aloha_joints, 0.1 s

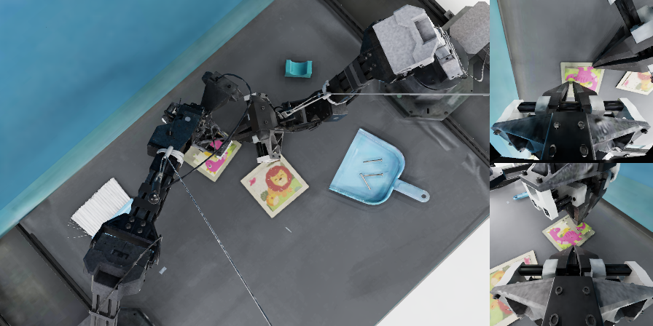R joints -20 26 44 14 -38 -5, 189 -42 16, 43 73 -52, 86 -51 1, 0. L joints 28 37 -13 -1 64 15, 234 14 31, 0 -3 -100, -97 -24 1, 6. Camera -37 123 1396, 12 -10 -99, -67 -74 0
[0.487, 0.653, -0.231, -0.018, 1.113, 0.256, 0.09, -0.341, 0.459, 0.762, 0.246, -0.671, -0.092, 0.00]

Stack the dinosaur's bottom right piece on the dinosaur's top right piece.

[0.525, 0.562, -0.070, -0.018, 1.050, 0.141, 0.00, -0.341, 0.457, 0.762, 0.248, -0.650, -0.093, 0.00]
